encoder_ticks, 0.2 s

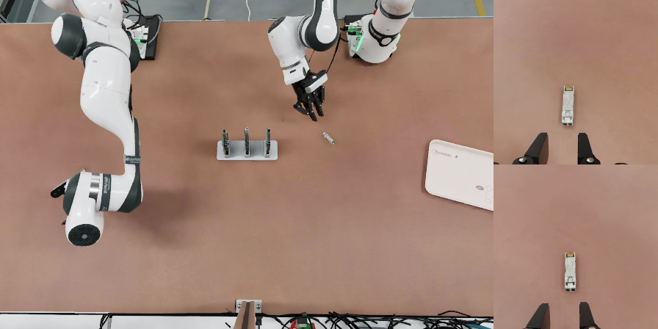R joints 36 74 -53 -59 22 80 133, 601 -545 71, -55 -45 -71, -64 77 0, 28. L joints 43 -48 -113 -148 -3 151 -108, 332 261 73, 54 46 -70, 64 -76 0, 28. Camera 862 25 1042, -33 -2 -94, 0 100 -2
2456,2891,1443,1379,2294,2961,3564,28,2541,1507,766,364,2015,3768,821,28

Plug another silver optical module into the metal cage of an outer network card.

2456,2891,1443,1379,2294,2961,3564,28,2591,1495,741,355,2015,3817,832,28
